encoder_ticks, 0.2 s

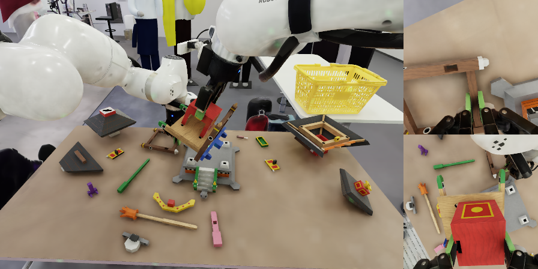R joints 27 -5 14 -113 11 126 -27, 441 16 281, 14 29 -95, 91 -42 0, 69. L joints -21 34 -4 -90 4 124 -12, 637 128 22, 0 0 -100, -24 -97 0, 12. Camera -101 18 577, 82 1 -57, 3 -100 2
2352,1990,2202,763,2173,3481,1741,69,1813,2432,2000,1022,2092,3463,1916,12

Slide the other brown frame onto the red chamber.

2352,1990,2202,763,2173,3481,1741,29,1814,2410,2001,1026,2083,3428,1902,0
